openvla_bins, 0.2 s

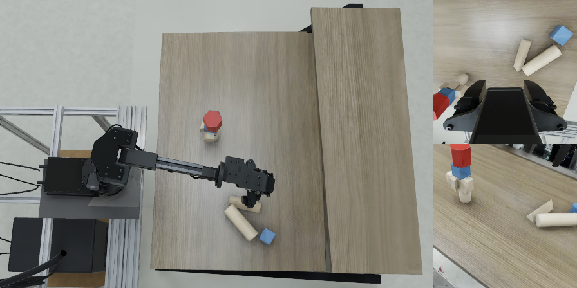R 67 89 1047, -8 12 99, -1 99 -12, 56. Camera 1198, 0 -24 -97

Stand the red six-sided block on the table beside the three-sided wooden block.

116 106 128 124 131 133 255
